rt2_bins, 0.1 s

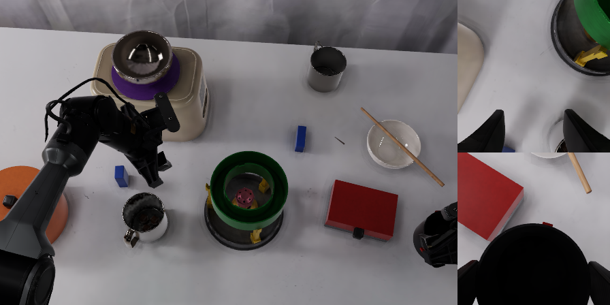R 276 -372 139, 49 15 -86, 35 -94 4, 86. L 386 162 167, 18 -32 -93, -90 -44 -3, 46. Camera 5 6 981, 43 3 -90, 7 -100 0

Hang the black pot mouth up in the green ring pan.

0 129 139 134 127 126 133 139 129 138 124 126 128 120 137
